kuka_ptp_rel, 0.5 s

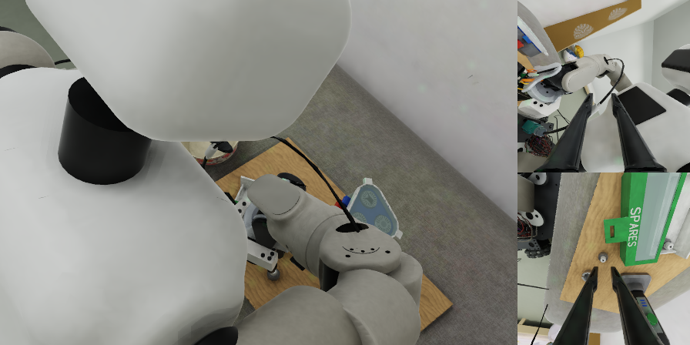R joints -77 0 113 23 54 27 53, 196 19 56, 0 -1 -100, 91 42 0, 16. L joints -4 40 -9 -27 -124 -10 62, 173 95 275, 4 -99 10, -27 8 96, 25. Camera -46 -261 819, 34 44 -83, 79 -61 0

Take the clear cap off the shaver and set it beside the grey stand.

R: PTP_REL {A1 -0.42, A2 -8.98, A3 -3.74, A4 -13.34, A5 -0.70, A6 -10.20, A7 -3.33}
R: GRIP(19.7)
L: GRIP(24.2)
